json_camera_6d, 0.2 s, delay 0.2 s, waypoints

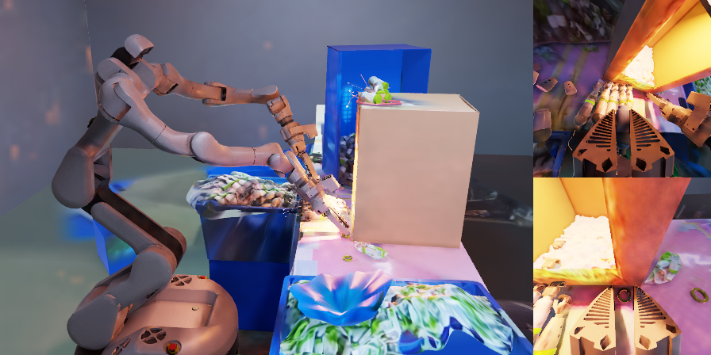R 294 189 1865, 67 72 20, -10 35 -93, 42. L 196 -6 2058, 44 89 -12, -2 -13 -99, 30. Camera 850, 0 -94 -34
{"right": {"position": [0.294, 0.189, 1.865], "rotation": [0.737, -0.606, -0.300, -0.095, 0.347, -0.933], "gripper": 0.042}, "left": {"position": [0.196, -0.006, 2.058], "rotation": [0.899, -0.436, 0.036, -0.021, -0.127, -0.992], "gripper": 0.030}}

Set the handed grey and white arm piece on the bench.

{"right": {"position": [0.283, 0.167, 1.856], "rotation": [0.741, -0.599, -0.305, -0.103, 0.347, -0.932], "gripper": 0.052}, "left": {"position": [0.197, -0.001, 2.037], "rotation": [0.899, -0.436, 0.041, -0.022, -0.139, -0.990], "gripper": 0.028}}
